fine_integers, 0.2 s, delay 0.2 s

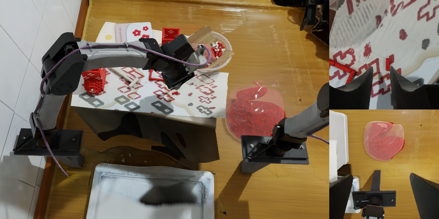R 281 -442 305, 48 -1 -88, 0 -100 1, 87. L 218 -45 51, 19 -45 -87, -93 -38 -1, 25. Camera -252 -9 868, 41 1 -91, 3 -100 1
28097,-44203,30511,30336,98,7812,8700,21807,-4537,5087,23176,-15647,6103,2528

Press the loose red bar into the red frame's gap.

28109,-44206,30529,30332,102,7827,8700,21478,-4597,4908,23240,-15512,6026,2576
